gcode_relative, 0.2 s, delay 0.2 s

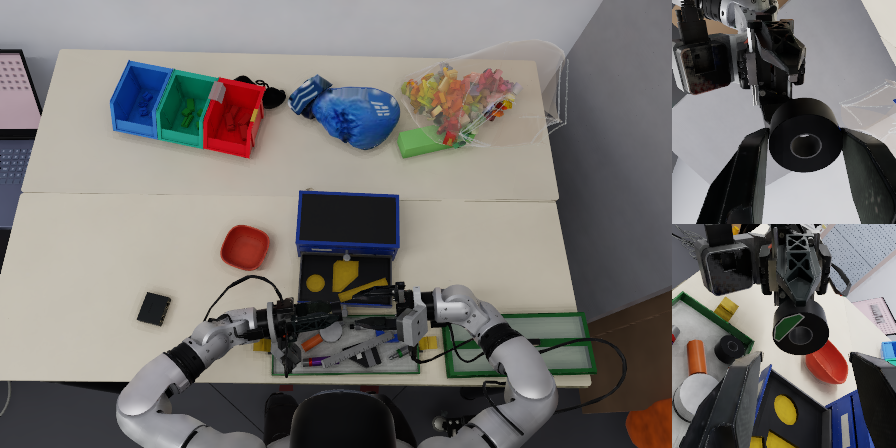R 254 -31 155, -5 98 -17, 75 15 64, 44. L 248 19 147, 18 -98 3, 64 9 -77, 34. Camera 63 20 1018, 37 0 -93, 3 -100 2

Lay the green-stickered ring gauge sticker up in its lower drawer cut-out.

T1 G91 G1 X-1.3 Y7.8 Z-1.5 A-0.5 B-0.2 C0.0 S45.1
T2 G91 G1 X0.0 Y0.0 Z0.0 A0.0 B0.0 C0.0 S0.0
